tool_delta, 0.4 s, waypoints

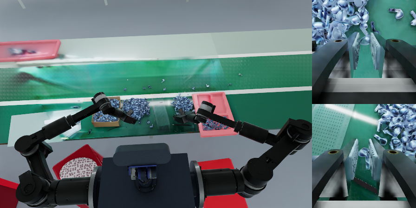R 125 1098 640, -25 80 55, 91 0 42, 15. L -161 1092 605, 26 91 33, 78 1 -63, 15. Camera 1152, -1 83 56, 100 1 0

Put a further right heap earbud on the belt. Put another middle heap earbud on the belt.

R599501540500507500496 L574432486512507483496
